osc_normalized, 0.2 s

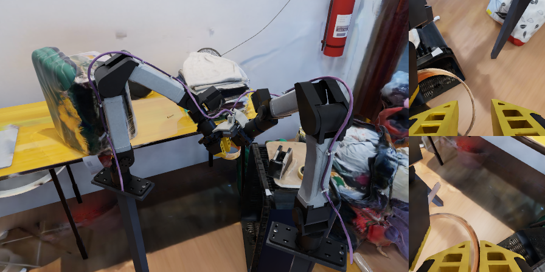R 273 1 90, 7 68 -73, 99 -10 0, 3. L 199 7 91, -6 -66 -75, -100 8 1, 24. Camera -568 -247 721, 75 33 -57, 40 -92 0

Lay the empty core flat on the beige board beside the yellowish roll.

[0.006, -0.061, -0.018, 0.002, -0.003, -0.003, 1.00, 0.014, 0.089, 0.062, 0.002, 0.004, 0.007, 0.47]
